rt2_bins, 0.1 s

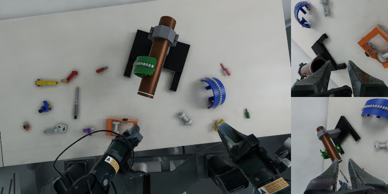R 206 -220 294, 69 28 -66, -62 -25 -75, 22. L 194 38 186, 45 -39 -80, -42 70 -58, 37. Camera 296 -17 696, 2 1 -100, -5 -100 -1

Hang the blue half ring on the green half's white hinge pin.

0 128 128 128 128 128 128 199 130 135 123 128 127 130 158
